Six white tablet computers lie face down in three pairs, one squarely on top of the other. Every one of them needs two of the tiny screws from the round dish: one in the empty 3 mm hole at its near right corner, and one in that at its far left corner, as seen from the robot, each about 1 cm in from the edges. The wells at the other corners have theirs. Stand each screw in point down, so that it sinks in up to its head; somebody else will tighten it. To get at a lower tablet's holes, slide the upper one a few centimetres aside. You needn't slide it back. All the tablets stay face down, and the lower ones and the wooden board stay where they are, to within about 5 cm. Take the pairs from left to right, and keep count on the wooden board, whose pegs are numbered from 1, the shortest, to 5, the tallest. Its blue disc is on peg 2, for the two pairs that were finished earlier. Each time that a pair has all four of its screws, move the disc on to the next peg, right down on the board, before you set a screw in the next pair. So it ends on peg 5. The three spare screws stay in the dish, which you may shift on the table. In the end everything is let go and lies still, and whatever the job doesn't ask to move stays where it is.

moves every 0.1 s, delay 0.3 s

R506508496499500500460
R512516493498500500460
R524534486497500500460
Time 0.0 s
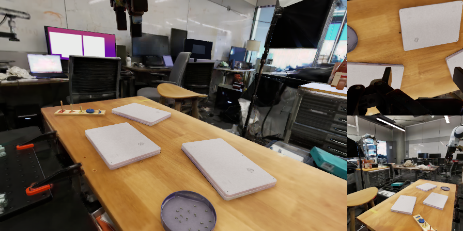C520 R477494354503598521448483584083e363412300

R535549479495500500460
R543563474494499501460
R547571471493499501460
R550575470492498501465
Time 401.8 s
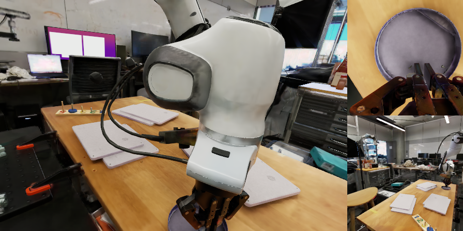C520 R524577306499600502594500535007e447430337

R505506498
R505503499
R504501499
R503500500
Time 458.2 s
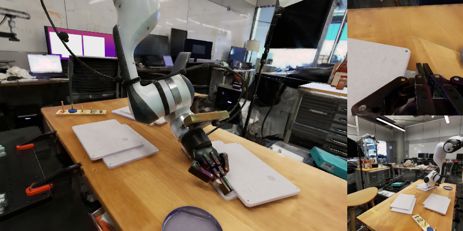C520 R542575332549544425417499445002e445448371

R499501500
hold
R498501500
R498501500
R498501501
R498501501
R498501501
R498501500
R498500500
R497500500
R497500500
R497500500
R497500500
R497500500
R497500500
R497500500
R497500500
R497500500
R498500500
R498500500
R498500500
R498500500
R498500500
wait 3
R499500500500500500514
R499500500500500500509
R499500500500500500507
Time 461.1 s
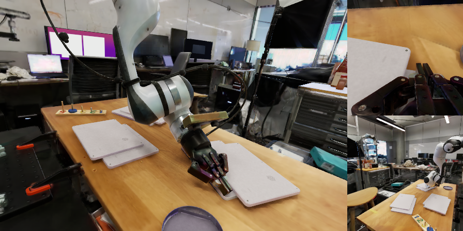C520 R541575332550544425417499445002e445448371

R502499501
R503500501
R503499500
R503499500
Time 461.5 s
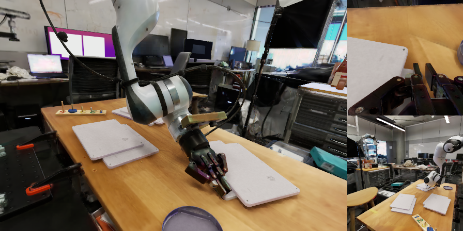C520 R540576332549543425417499445010e444448371

R503499500
R503500500
R503500500
R503500500
R503495500
R503490500
R503487500
R501486499
R499488499499500501511
R496490499499500501511
R494493501498500502524
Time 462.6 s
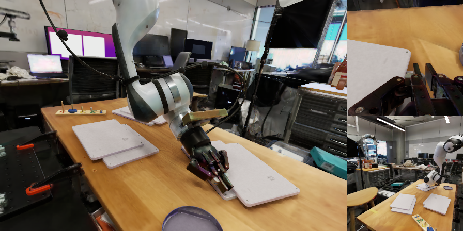C520 R542573333550544425417501445010e444447371

R493494502498500502516
R493496502498500502515
R493496502498500502506
R493497501497500502500
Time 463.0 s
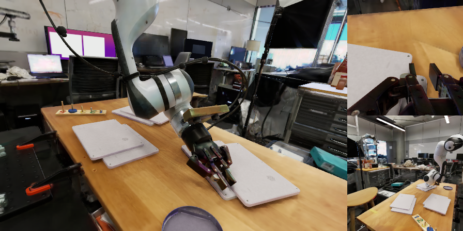C520 R542571333550544425416502445031e443445370

R494497500497500502500
R494497500497500502500
R495497500497500502500
R495497500
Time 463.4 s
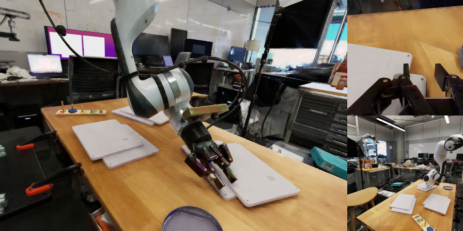C520 R541571334550544426416502445037e443445370

R496498500
R497499500
hold
hold
hold
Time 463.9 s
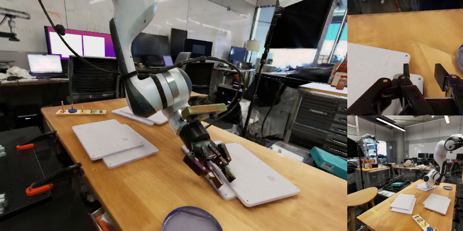C520 R540570334550543425417499444037e442444370

hold
hold
R495493504501499500500
R490485508502498501500
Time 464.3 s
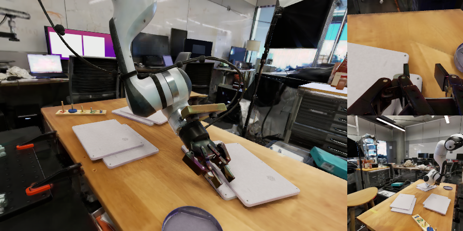C520 R540570334549543424416499445037e442444370

R472479520505494503529
R456475531508490505529
R440475542510486507526
R429477549512483509517
R423481550513482510508
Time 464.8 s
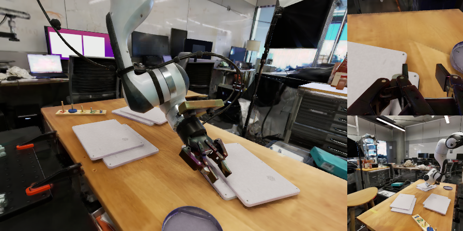C520 R535566338550546427418499443049e437438369

R421483550514482510500
R421486549513483510500
R422487548513483511500
R424488549512482511500
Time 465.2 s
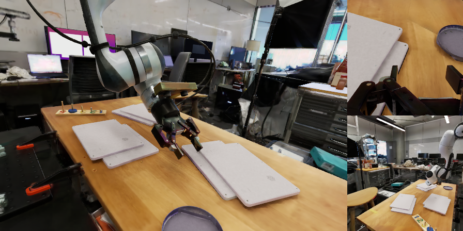C520 R514561353556558440428497430067e425424363

R426489549512482512500
R426490550511482512500
R426491550510483513500
R425492550509484513500
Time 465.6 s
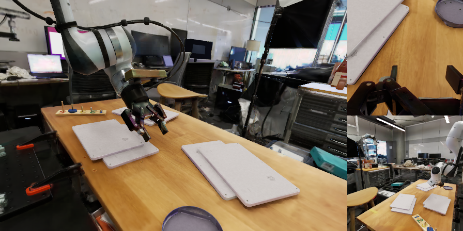C520 R494559367557568454439498421067e414414355

R426493551509484514500
R426494552508484514500
R427494552508484514500
R427495552507484514500
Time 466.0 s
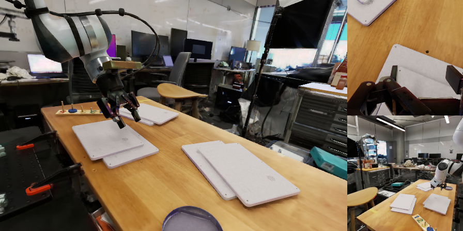C520 R471558382554578470454498411067e405408347

R427496553507484515500
R428497554506484515500
R429498554506484515500
R429500555505484515500
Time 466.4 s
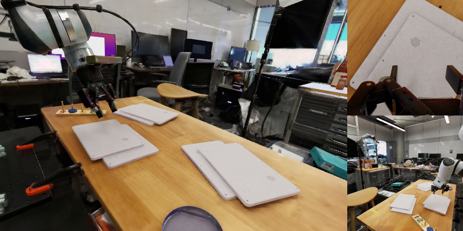C520 R448557397546587483470498405067e398406343

R429501557504484515500
R430501559503484515500
R430503562503483515500
R430507564502483515500
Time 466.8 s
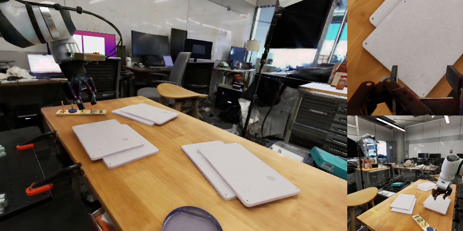C520 R422556412532595494488498401067e393406343

R429511565501484515500
R429515566500484515500
R429517567500485515500
R437523562499486514500
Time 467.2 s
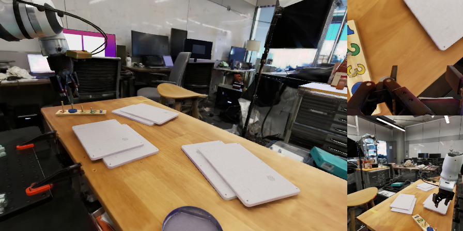C520 R399555427518598500506499400067e390407348

R444528557499488512500
R465525543499493508500
R482520531499497505500
R495514522
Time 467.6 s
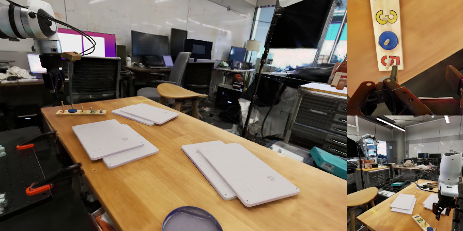C520 R378558440504600500522499402067e389411358

R500508517
R501505514
R502504513
R502504511
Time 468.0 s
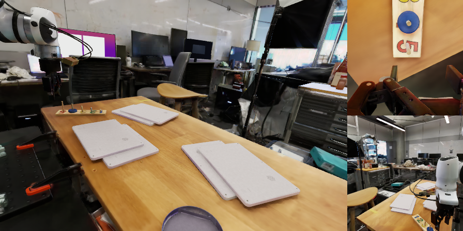C520 R374562445501600499525499403067e389414365

R503504508
R502504504
R501502502
R500500500
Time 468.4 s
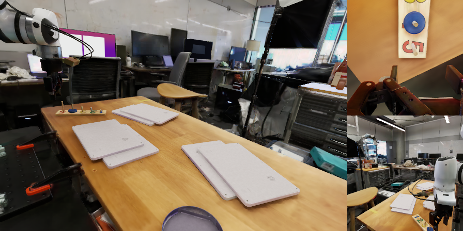C520 R374562448500600500524500403067e389415367

hold
R500498499
R500498499
R500498499
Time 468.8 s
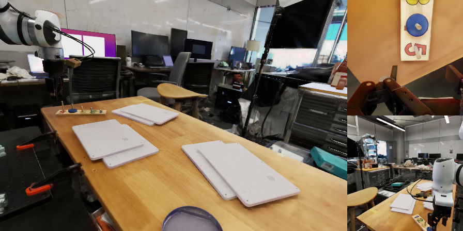C520 R374563449500600499524499403067e389416368

R500498499
R500498499
R500498499
R500498499
R500498499
hold
hold
R500500498
R500500497
R500501497
R500501498
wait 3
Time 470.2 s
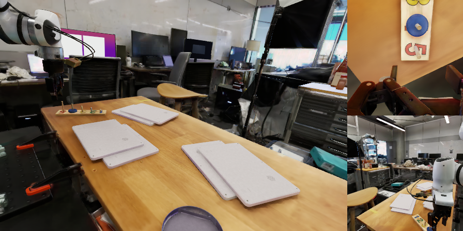C520 R374563448500600499524499403067e390416368

hold
R509502503
R519504506
R531510510
R540516513
R536523513
R529529513
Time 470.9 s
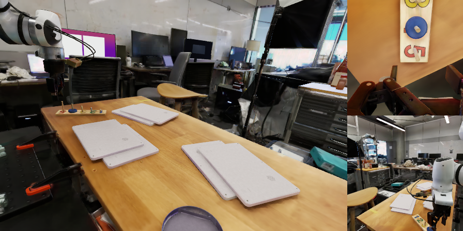C520 R377563449500600500524500403067e390416368

R517531513
R509531512
R504527511
R503524511
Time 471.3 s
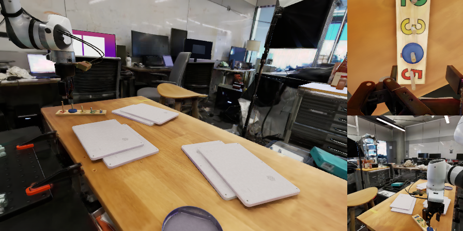C520 R387567450500600500523500403067e393418371

R503520510
R503517510
R503515510
R503514509
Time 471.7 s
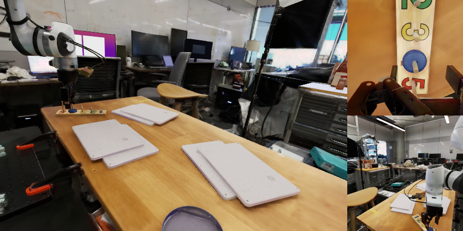C520 R387573450499600500524500403067e395421375

R503512509
R503510509
R503509509
R503508508
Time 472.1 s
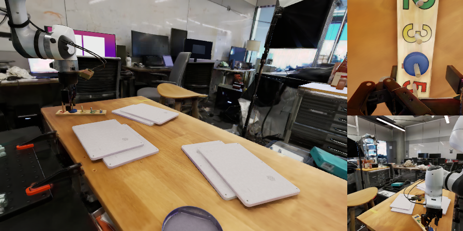C520 R387575450499600500524500403067e395422376

R502508507
R501506504
R500504503
hold
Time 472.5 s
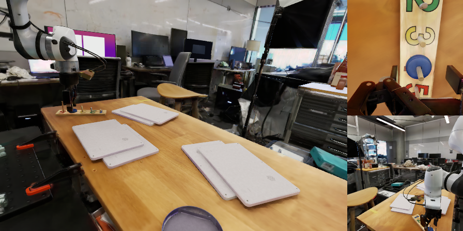C520 R388576452500600500525500403067e395423377

hold
R500498499
R500498498
R500498498
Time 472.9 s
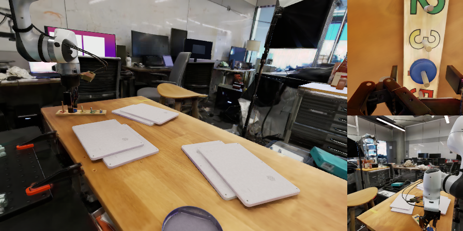C520 R388578453500600500524500403067e396424379

R500498498
R500498498
R500498498
R500498498
R500498498
R500498498
R501498498
R501498498
R501498497
R500499497
R500499497
R500500497
hold
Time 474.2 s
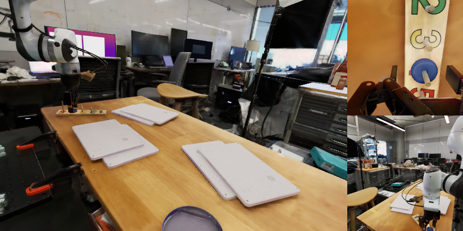C520 R388577453500600500524500403067e395424379

hold
hold
hold
hold
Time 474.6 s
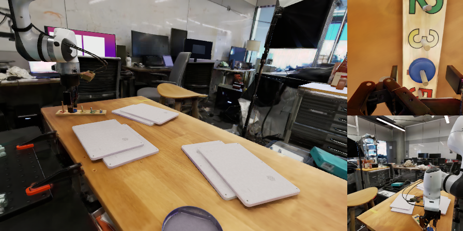C520 R388577452500600500524500403067e395424379

R500500501500500500460
R500500501500500500460
R500500501500500500460
R500500501500500500460
R500500501500500500460
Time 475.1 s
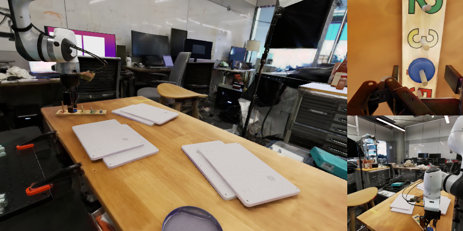C520 R388577452500600500524499403054e395424379

R500500501500500500462
R500500501500500500462
R500500501500500500462
hold
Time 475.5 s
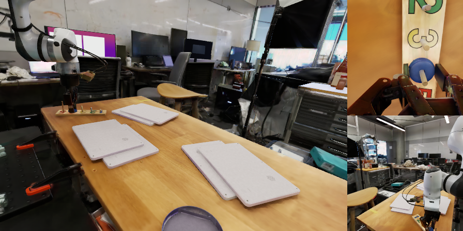C520 R388577452500600500524499403038e395424379

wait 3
R500497500
R501495500
R501493499
R501491498
R501491498
R500491497
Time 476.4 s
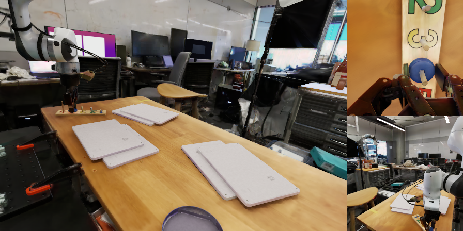C520 R388576452500600499524499403038e395424378

R499490497
R499490496
R498490496
R498490495
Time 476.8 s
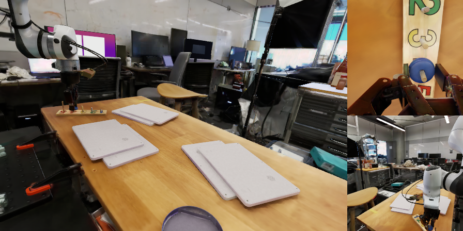C520 R389574453501600500524499403038e395422377

R498491495
R498491495
R498491496
R498491496
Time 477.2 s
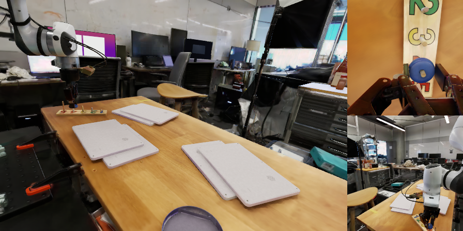C520 R389571453502600500525499403038e395421375

R497491496
R497491496
R497490496
R496490496
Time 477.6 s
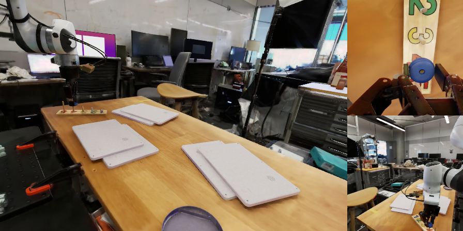C520 R389568453502600500525499403038e394420373

R497483496
R497477495
R497480495
R498487495
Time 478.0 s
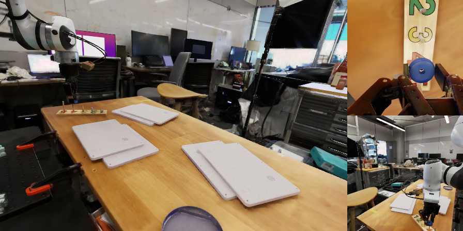C520 R389565454503600500524499403038e394418371

R498494494
R498500494500499503490
R498502495500499503490
R497502496500499503490
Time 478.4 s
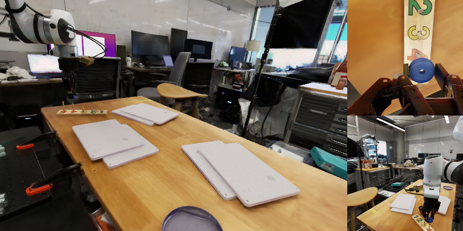C520 R388560454503600500523499403038e394416368

R498501498
hold
hold
hold
